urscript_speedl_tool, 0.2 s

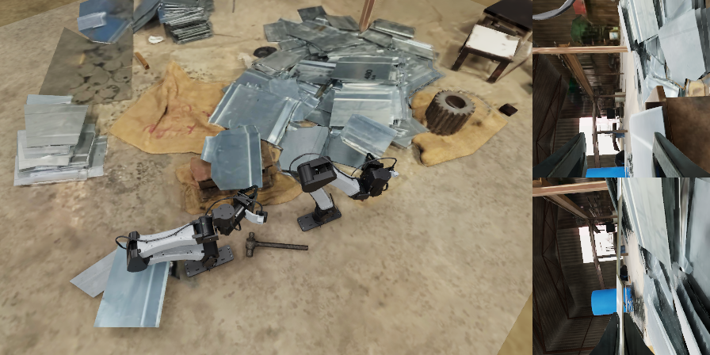R 455 1019 807, 10 3 100, -11 99 -1, 3. L -39 951 580, 56 6 83, -3 100 -5, 45. Camera 1233, 0 83 56, 100 0 0

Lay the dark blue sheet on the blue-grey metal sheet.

speedl(in_tool([0.003, 0.004, 0.000, 0.00, 0.01, 0.01]), a=5) # right
rq_move(255) # right
speedl(in_tool([0.000, 0.000, 0.000, 0.00, 0.00, 0.00]), a=5) # left
rq_move(142) # left
